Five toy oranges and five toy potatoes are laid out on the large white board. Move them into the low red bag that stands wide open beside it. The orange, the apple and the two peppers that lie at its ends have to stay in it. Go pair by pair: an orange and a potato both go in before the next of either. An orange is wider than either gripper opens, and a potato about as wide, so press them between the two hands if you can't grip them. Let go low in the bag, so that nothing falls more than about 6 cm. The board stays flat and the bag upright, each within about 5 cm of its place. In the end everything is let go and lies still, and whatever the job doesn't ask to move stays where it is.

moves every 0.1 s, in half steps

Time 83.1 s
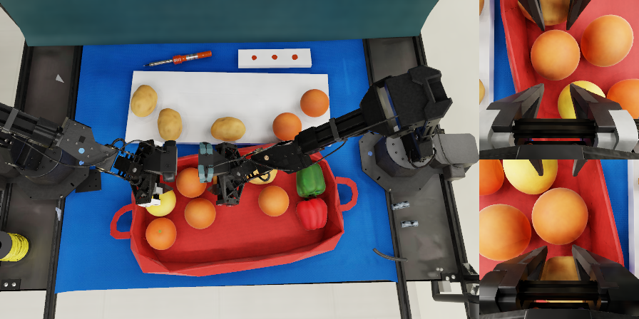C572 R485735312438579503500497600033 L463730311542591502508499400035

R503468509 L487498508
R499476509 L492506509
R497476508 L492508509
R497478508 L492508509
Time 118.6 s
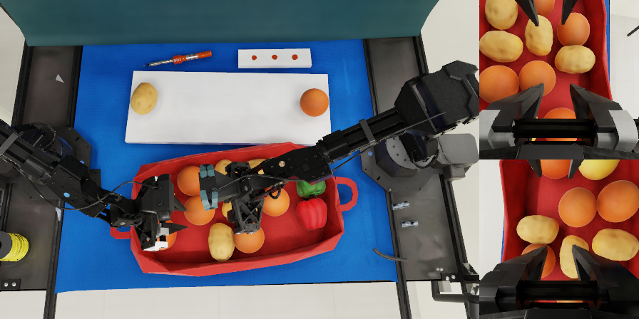C572 R497713293455589489490507599033 L474715288562579499513489401034

R418498635504518508500 L423504639503508509500
R420510629505516506500 L419510636502510508500
R418514628505514506500 L418512635500508510500
R418514628507514507500 L421512635499506509500
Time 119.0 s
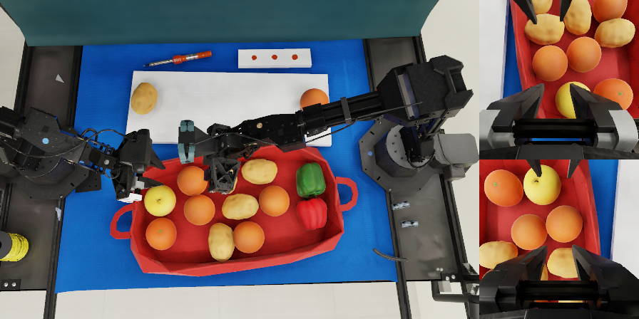C572 R483713316451587497499503600033 L459715313558581498502496400034

R418512631506516509500 L422512633498504511500
R418512631504516508500 L420512632496502509500
R418512631504516508500 L420512629493502510500
R420512632505516506500 L422512629492502509500
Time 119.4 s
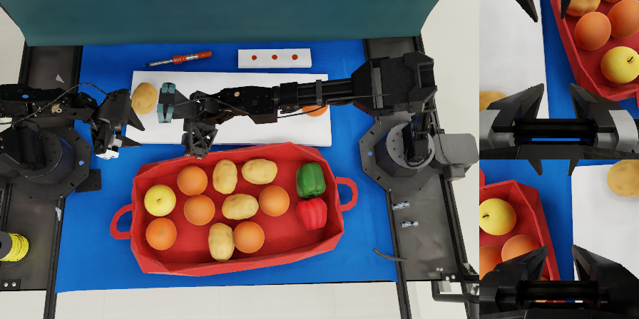C572 R470715338447585504509500600033 L444715338554584498493502400034

R420512632507514507500 L423512627492504509500
R425512628507514507500 L427510622493504507500
R428510623504514508500 L434504619494504505500
R439512604505512506500 L448506602494504505500
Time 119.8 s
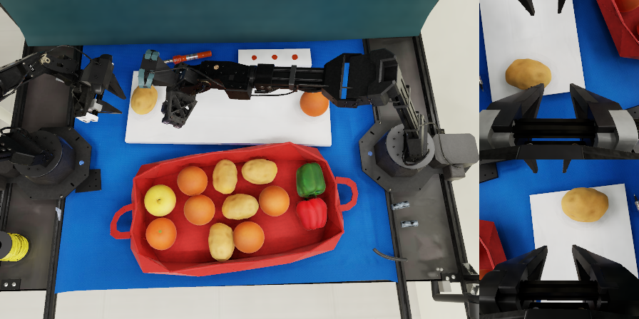C572 R457717359444582512518498598033 L430717359549587497488503401034

R448514588504510505500 L457510589495504504500
R462520559502506504500 L473518561
R475524541 L484524542
R485516522 L494518523
